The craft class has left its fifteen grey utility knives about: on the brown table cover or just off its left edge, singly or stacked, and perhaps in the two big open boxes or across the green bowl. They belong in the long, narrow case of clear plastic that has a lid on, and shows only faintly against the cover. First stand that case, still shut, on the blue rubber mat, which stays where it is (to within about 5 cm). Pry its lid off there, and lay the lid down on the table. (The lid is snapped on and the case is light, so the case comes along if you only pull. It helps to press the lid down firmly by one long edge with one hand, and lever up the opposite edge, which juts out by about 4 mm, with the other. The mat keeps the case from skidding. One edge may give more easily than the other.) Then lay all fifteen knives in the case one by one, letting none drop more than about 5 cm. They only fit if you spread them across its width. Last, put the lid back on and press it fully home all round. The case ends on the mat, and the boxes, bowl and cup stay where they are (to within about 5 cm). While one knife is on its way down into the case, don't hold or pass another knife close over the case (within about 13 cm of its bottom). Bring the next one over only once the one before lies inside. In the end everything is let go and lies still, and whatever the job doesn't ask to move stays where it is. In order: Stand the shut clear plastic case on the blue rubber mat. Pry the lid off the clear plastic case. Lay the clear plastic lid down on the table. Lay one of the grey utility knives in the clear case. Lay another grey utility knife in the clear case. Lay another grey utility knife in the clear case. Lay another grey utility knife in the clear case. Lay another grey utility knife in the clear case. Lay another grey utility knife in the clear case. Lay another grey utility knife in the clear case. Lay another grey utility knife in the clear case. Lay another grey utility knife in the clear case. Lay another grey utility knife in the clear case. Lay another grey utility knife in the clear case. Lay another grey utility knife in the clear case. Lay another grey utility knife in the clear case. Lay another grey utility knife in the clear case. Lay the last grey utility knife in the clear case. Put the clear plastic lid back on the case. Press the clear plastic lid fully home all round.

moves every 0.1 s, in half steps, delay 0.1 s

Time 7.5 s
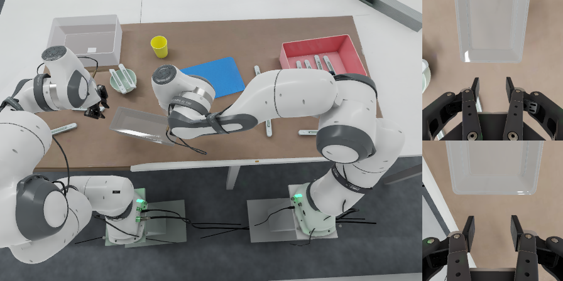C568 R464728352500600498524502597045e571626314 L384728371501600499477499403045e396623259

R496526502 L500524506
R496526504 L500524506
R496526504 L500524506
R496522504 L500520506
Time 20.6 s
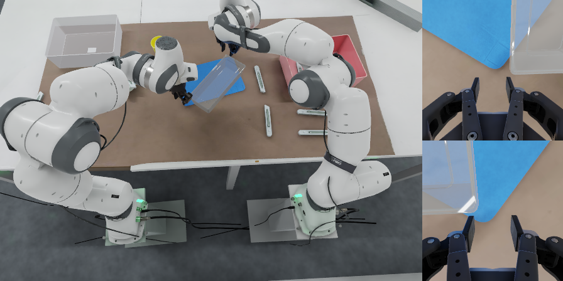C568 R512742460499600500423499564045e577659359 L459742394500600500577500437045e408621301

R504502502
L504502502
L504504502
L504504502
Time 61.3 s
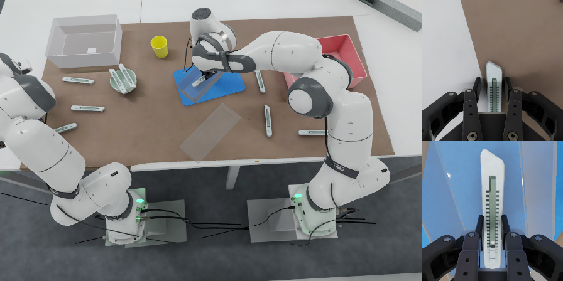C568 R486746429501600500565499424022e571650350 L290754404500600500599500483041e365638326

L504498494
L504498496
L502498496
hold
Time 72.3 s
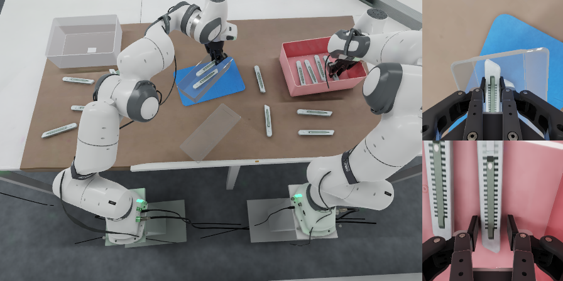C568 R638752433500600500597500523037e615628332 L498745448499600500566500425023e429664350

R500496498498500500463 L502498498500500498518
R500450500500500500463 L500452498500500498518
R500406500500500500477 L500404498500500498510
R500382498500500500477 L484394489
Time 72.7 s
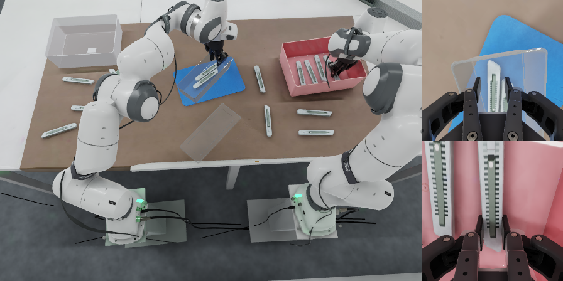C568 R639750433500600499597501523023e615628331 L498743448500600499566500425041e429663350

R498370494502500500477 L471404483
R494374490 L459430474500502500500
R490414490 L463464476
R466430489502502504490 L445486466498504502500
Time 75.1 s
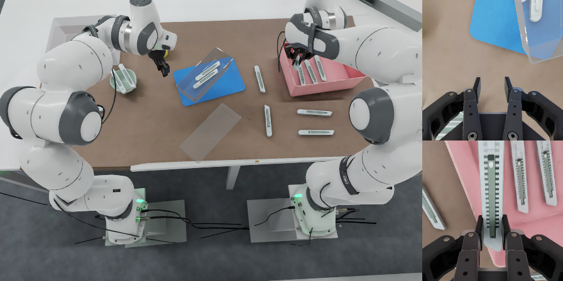C568 R583723428502600498599497486023e599621316 L438728420501600497556497417041e404624314

R403494470504518506490 L411508438506506500500
R403494470502518506490 L411508438506506500500
R403494472502518506490 L408508440506506502500
R403494474502518506490 L408508440506504502500
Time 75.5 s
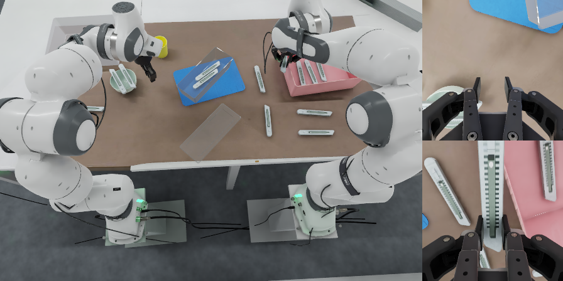C568 R569723425503600499597497477023e597621316 L425729414501600497554497416041e403622306

R401494478502518506490 L410508440506504502500
R401494480502518506490 L412510440506506500500
R399496484502516506490 L413510438506506500500
R398498488500516506490 L413510438506506502500
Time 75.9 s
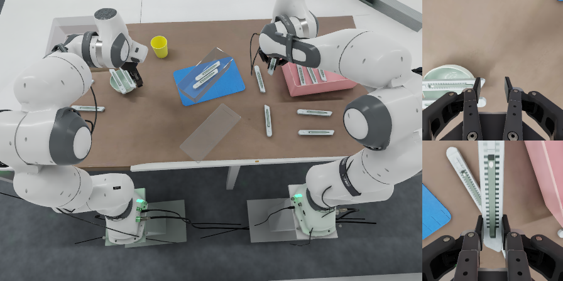C568 R556723422503600500595497468023e595621315 L412729408501600497552497414041e402620299

R398502490500516506490 L415510438506506502500
R400504492498518506490 L416508440506506502500
R400506492498516504490 L416508440506506502500
R402506492498516504490 L416508440506504502500
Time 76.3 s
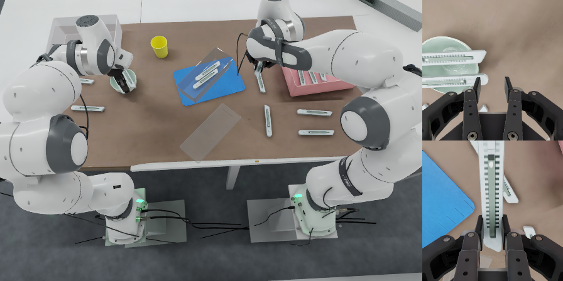C568 R542722420501600500592499460023e593621317 L399730401501600496549496413041e401619292

R402506494498516502490 L416510440508504502500
R402506494500516502490 L416510442508506502500
R402506494500516500490 L416510440506506502500
R402506494500516500490 L416510440506506502500
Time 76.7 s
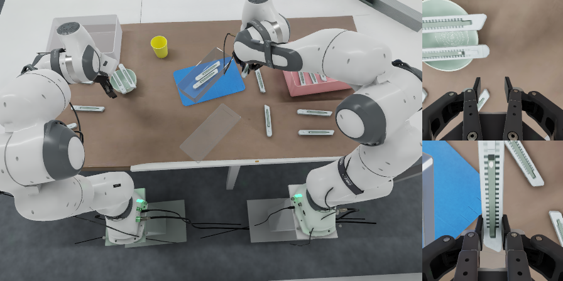C568 R529723418500600500587500451023e590623321 L386730395502600497547497412041e400619287

R402506492498514500490 L416510442506506504500
R402506492498514502490 L414510442506506504500
R402506494498514502490 L414510442506508506500
R402506494498516500490 L412510442504508508500
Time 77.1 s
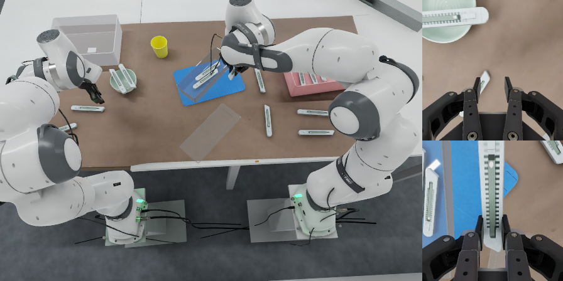C568 R515723416500600500583500444023e587626325 L373731389504600498546496411041e399619283

R400506494498516500490 L412510442504508508500
R398506492498516500490 L412508442504508510500
R398508492498514502490 L412508442504508510500
R398508492500514500490 L412510442504508510500
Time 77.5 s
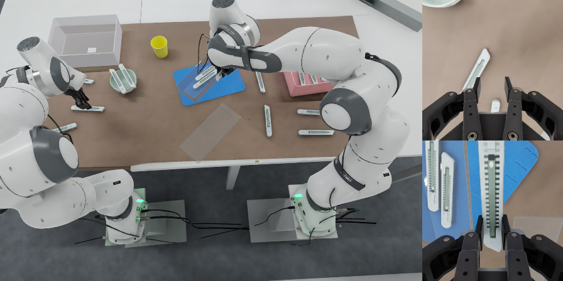C568 R502723415501600500577499436023e582629330 L361731383504600498544497410041e398619281

R398508492500514500490 L412510442504510510500
R398508492500514500490 L412510442502510508500
R398512492498516500490 L414510442502510508500
R400516494498518500490 L414510442502508510500
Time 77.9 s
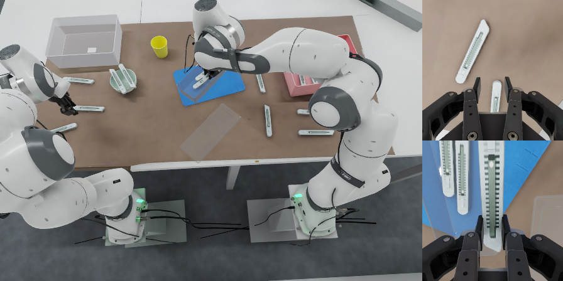C568 R489724413500600500571500430023e577634335 L347732376505600499541497409041e397619280

R412528496500514500490 L414510444502508510500
R424536497500508500490 L414512446502510510500
R448548498 L416518448500510508500
R466552499 L416524452500510508500
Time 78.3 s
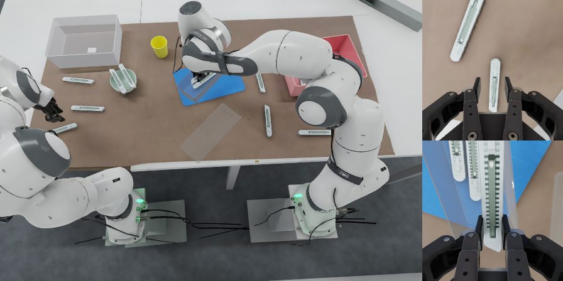C568 R478727412500600499565499424023e571639339 L335732369504600500539499408041e396619279

R480548499 L427542463498508508500
R484542499 L441556472498506510500
R484538497 L461572484496506510500
R484534493 L478578491496506508500
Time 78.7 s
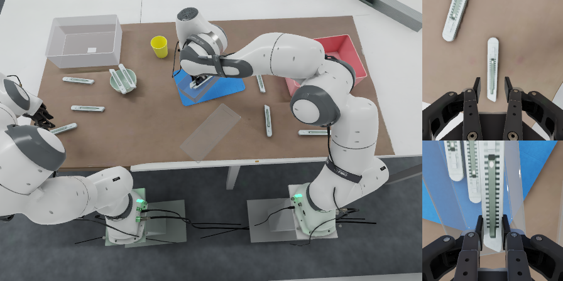C568 R476733412501600497565497424023e569642341 L325736364504600502537500407041e394619280

R486530491 L490568492496506508500
R488532490 L494560492496504506500
R490534490 L498550494498504506500
R492530490 L500536494500504506500
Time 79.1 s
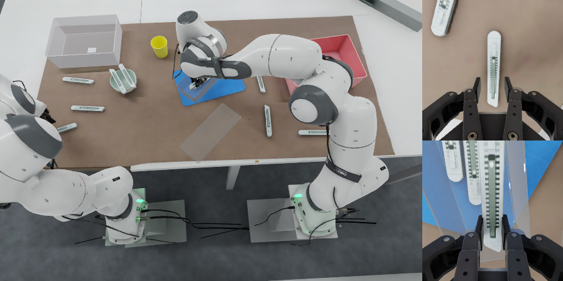C568 R476737412501600497565497424023e568643342 L323744363503600500537499407041e391619286

R492532490 L500534494500504506500
R492530490 L502532494500504504500
R492530490 L502532494500504504500
R492530490 L504532494
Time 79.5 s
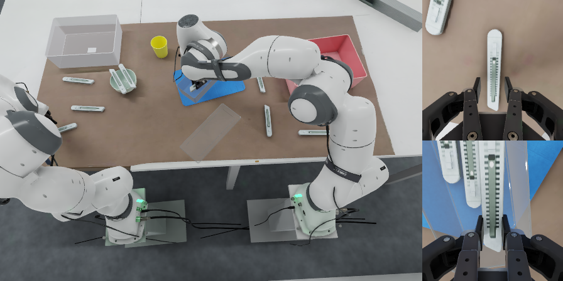C568 R476740411501600497565497424023e568644342 L323747363502600499537498407041e389619288

R492530490 L504534494
R492530490 L506534496
R492526490 L506530496
R492520490 L506524496
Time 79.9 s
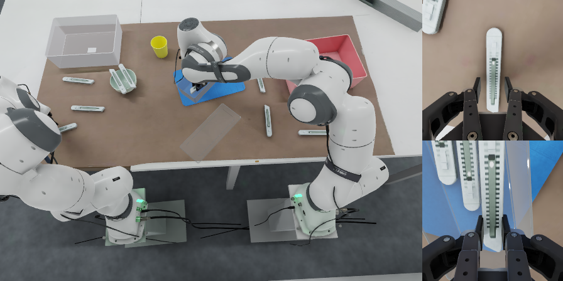C568 R476743411501600497565497424023e568644343 L323750363502600499537498407041e389619290

R492516492 L506518498
R492512492 L506516498
R492510494 L506514498
R492510494 L506514498
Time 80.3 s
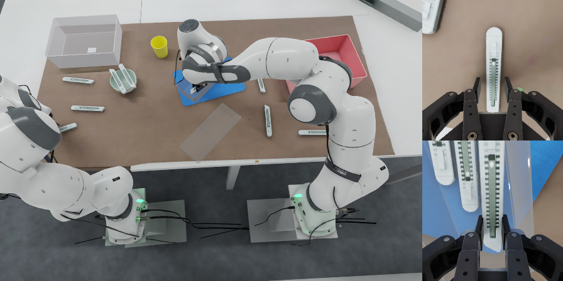C568 R476744411500600497565498424023e568644343 L323751363501600499536498407041e388619291

R494508492 L506510498
R498504494 L504504498
R502498496
R506494498
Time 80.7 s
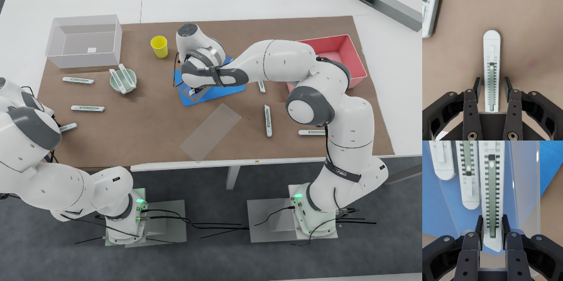C568 R474746410500600499566499425023e567644342 L324753363501600500535499406041e388619291

R506492500
R506492498
R504494498
R502498498
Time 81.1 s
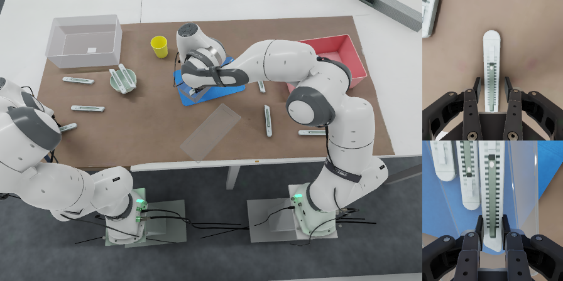C568 R475745410500600500566500425023e567644341 L324753363501600500535499407041e388619291

hold
hold
hold
hold
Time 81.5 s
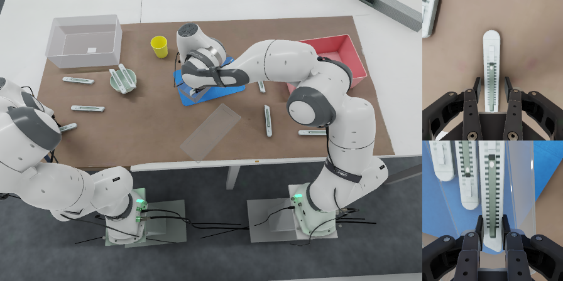C568 R475745410501600500566500425023e567643341 L324753363501600499535499406041e388619291

hold
R498502500498500500519 L498498500500500500460
R498502500498500500519 L500498500500500500460
R498502500498500500519 L500498502500500500461
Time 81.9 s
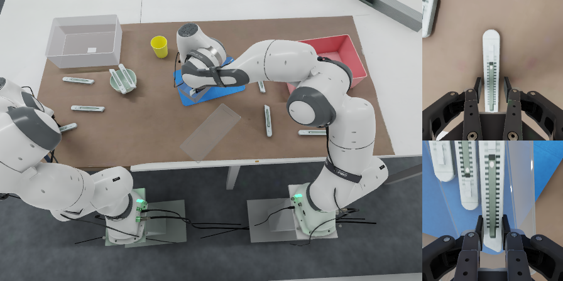C568 R475745410501600500566500425025e567643341 L324753362501600499535499406031e388619291

R498502500498500500513 L500498502500500500477
L500498500500500500478
L500498500500500500478
hold
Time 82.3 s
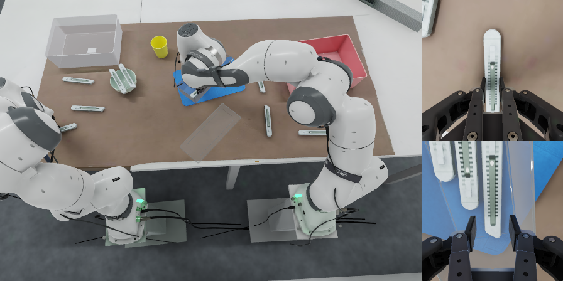C568 R475745410501600500566499425041e567643341 L323753362501600499535499406022e389619290

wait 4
R496460500 L508454502
R498420500 L514408505
R510398504 L539398514500496500490
R526390505 L565408521502494500490
R550412506500490502500 L587438526502492500490
